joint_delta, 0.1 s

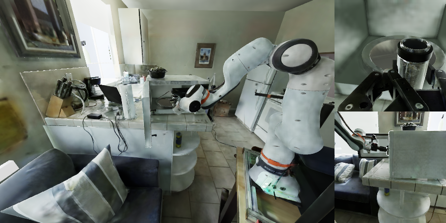R joints 8 6 -10 -128 -117 133 -40, 668 -144 472, 70 -68 -21, -70 -71 -3, 44. Camera 269 670 775, 46 -79 -41, -86 -51 1

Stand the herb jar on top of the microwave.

R514353519436626450347460
